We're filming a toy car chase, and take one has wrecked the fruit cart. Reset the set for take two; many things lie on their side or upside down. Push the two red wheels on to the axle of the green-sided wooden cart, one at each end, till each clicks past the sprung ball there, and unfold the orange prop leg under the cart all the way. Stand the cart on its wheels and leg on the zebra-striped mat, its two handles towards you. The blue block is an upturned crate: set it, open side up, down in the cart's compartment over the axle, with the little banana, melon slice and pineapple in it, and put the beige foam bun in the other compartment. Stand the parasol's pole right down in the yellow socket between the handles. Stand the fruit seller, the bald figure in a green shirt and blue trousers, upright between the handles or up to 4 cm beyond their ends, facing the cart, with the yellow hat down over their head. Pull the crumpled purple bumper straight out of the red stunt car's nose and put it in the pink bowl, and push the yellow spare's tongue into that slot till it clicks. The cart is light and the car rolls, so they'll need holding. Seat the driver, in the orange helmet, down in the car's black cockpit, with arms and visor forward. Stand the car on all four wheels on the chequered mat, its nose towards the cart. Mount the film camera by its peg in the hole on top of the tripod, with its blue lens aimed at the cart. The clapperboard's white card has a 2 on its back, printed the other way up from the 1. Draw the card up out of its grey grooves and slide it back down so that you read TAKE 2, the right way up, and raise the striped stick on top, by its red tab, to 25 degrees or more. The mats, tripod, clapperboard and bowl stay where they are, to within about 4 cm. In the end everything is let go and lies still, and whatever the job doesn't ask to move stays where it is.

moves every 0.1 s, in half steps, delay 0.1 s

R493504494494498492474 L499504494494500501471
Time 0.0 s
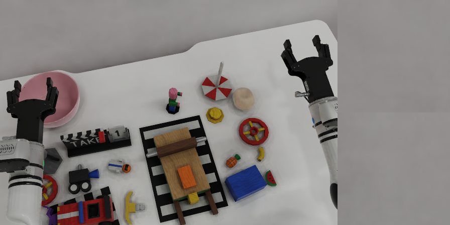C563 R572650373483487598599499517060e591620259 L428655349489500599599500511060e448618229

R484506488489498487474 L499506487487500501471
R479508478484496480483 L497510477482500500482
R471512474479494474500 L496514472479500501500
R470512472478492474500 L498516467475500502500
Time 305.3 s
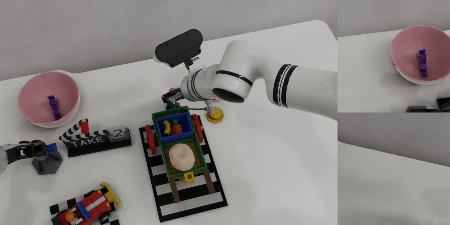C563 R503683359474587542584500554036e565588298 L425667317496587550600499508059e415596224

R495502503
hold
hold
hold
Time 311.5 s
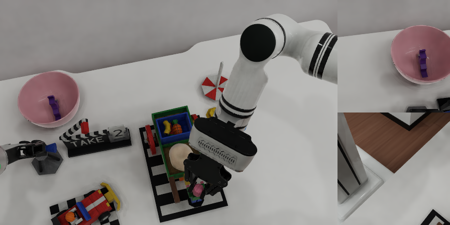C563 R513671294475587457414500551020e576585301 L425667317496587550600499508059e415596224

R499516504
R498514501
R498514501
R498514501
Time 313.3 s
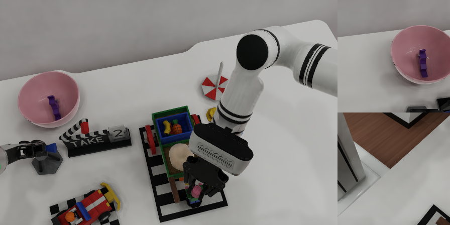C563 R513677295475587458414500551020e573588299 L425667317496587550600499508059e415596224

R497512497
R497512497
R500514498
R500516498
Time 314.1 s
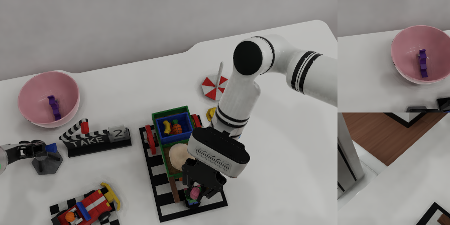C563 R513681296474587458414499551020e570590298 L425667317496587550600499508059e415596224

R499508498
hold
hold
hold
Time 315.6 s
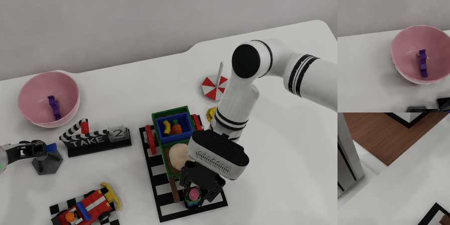C563 R513683295474587457413499550031e569590297 L425667317496587550600499508059e415596224

hold
hold
hold
R505478512
R513454524500502498500
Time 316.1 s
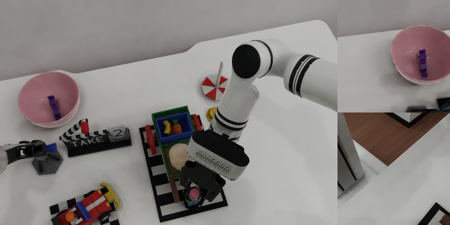C563 R513682295475587457413499550031e570590297 L425667317496587550600499508059e415596224

R520452536507494498500
R525464539515484499500
R532484539521476497500
R537498536524472494500
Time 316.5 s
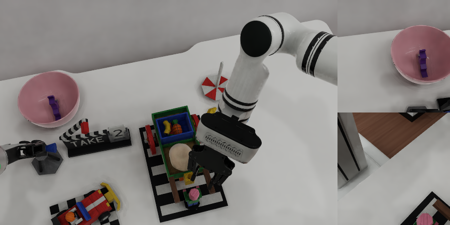C563 R518675302479590462410497544031e573585300 L425667317496587550600499508059e415596224

R536504540524470494500
R535504543524468494500
R534502554526470494500
R533500559526470494500
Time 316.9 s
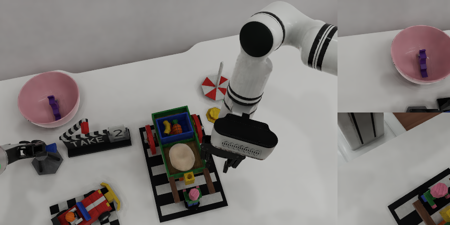C563 R526676311490596475403496523031e575581302 L425667317496587550600499508059e415596224

R533498566526472494500
R529498567524472496500
R516498543515482497500
R511498546517484498500
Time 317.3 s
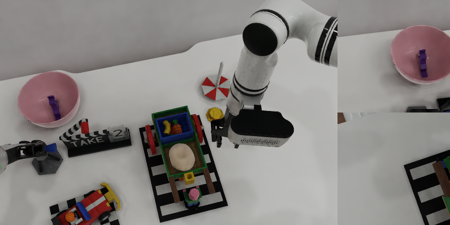C563 R532676324497599491400497504031e576578303 L425667317496587550600499508059e415596224

R510498562523476497500
R509498549517484498500
R499502547516484500500
R496506559520478501500
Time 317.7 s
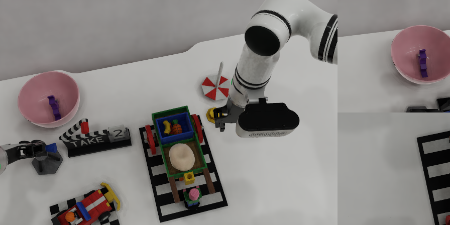C563 R534676335498600505401499489031e577577304 L425667317496587550600499508059e415596224

R496506549516484502500
R493510537514488501500
R492514533514488501500
R491514529512488503500
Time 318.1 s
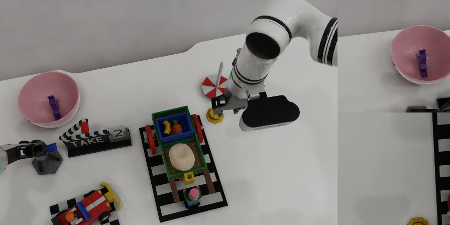C563 R533677344496599515402500479031e577577303 L425667317496587550600499508059e415596224

R492512523508492502500
R496510517506494501500
R495510513506494501500
R495508511504496501500
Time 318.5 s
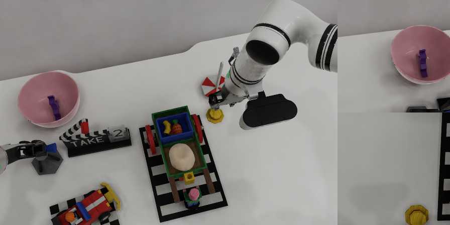C563 R532679349494598521404500473031e577579303 L425667317496587550600499508059e415596224

R494508509504496501500
R493508511504496501500
R493508511504496501500
R496506507
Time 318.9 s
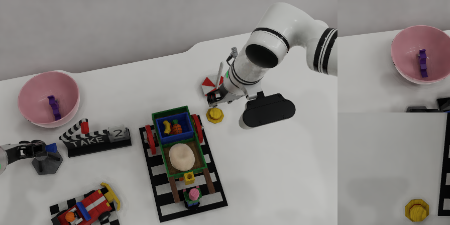C563 R531680352493597524404500471031e576580303 L425667317496587550600499508059e415596224

R498504501
hold
hold
hold
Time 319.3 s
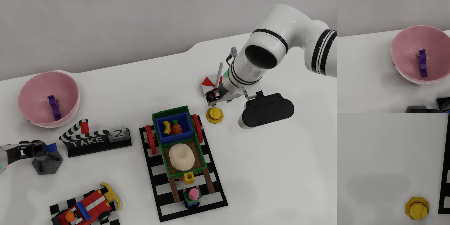C563 R531681352492597525405500470031e576581302 L425667317496587550600499508059e415596224

R499522496500498500510
R499540494500498500511
R504552493500498500507
R503548497
R503540497
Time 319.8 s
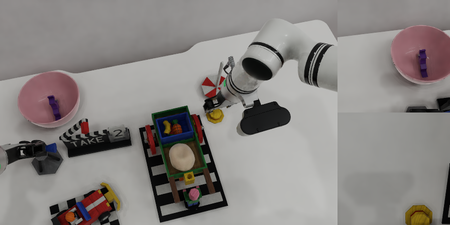C563 R530688352492596525405500468042e574585301 L425667317496587550600499508059e415596224

R498530500
R498524501
R495520503
R495516503
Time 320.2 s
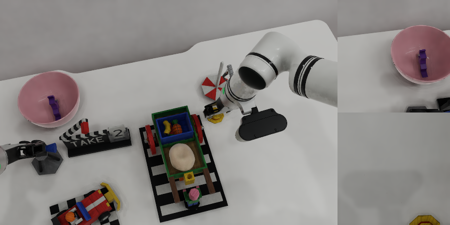C563 R531695352492596525405501468042e570589298 L425667317496587550600499508059e415596224

R496508501
R496508501
R495510503
R495514503
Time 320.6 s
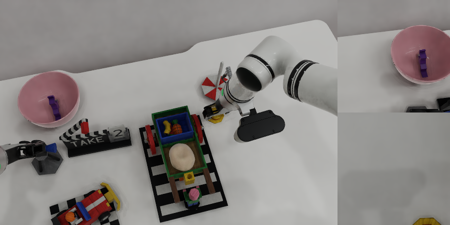C563 R531697352492596525405501468042e567590297 L425667317496587550600499508059e415596224

R495510503
R496504501
hold
R496500499
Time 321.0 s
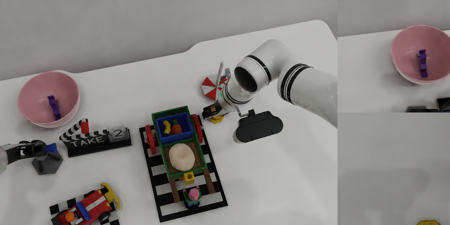C563 R531699353492596525405501468042e564591295 L425667317496587550600499508059e415596224

R496500499
R496500499
hold
hold
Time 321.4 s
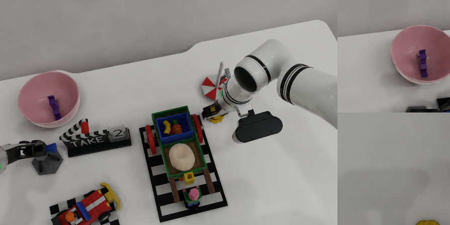C563 R530699353492596525405500469042e563592295 L425667317496587550600499508059e415596224

hold
hold
R500500500500500500460
R500500500500500500460
R500500500500500500471
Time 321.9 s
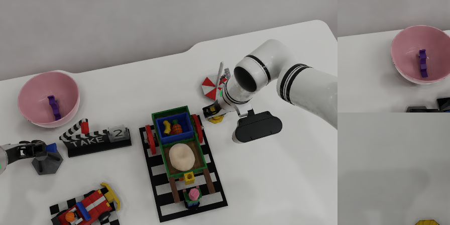C563 R530699353492596525405500469028e564591295 L425667317496587550600499508059e415596224

R500500500500500500474
R500500500500500500474
R500500500500500500474
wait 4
R500474500
R500450500
R512428484499488496490
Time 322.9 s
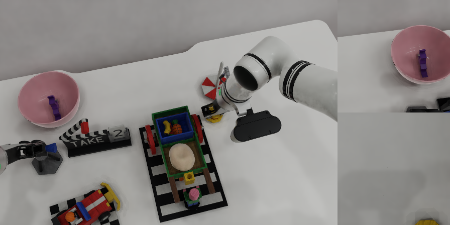C563 R529695352491596525405499470027e567589297 L425667317496587550600499508059e415596224

R517420463499480496490
R512420441499470498490
R506424425499466498490
R496446425499470498490
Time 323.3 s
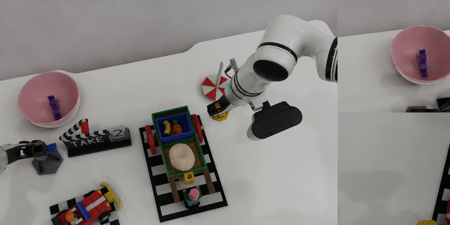C563 R530678341488597522412500453027e582578303 L425667317496587550600499508059e415596224

R490466432500474498490
R487476435500478498490
R493484459500486498490
R493488459500484500490
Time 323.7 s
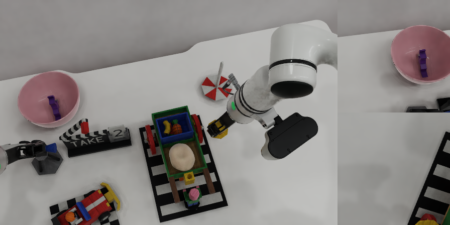C563 R527672330486597520419500441027e587573304 L425667317496587550600499508059e415596224

R495486445500480500490
R491486428500478500490
R497492454500486498490
R490498456500484498490
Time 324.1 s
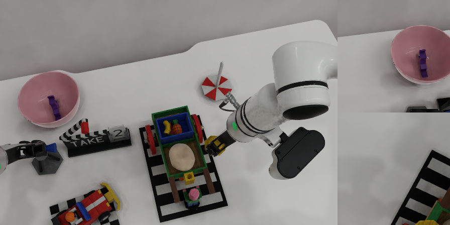C563 R524669318482597517428499431027e588571304 L425667317496587550600499508059e415596224

R480498448500480498490
R474500436500478500490
R474502446502480500490
R476506453500482500490
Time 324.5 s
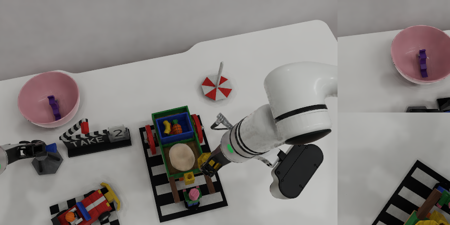C563 R520669309480597516437500423027e586571304 L425667317496587550600499508059e415596224

R478504462500486500490
R484504471500488500490
R491504477500492500490
R492502482502494500490
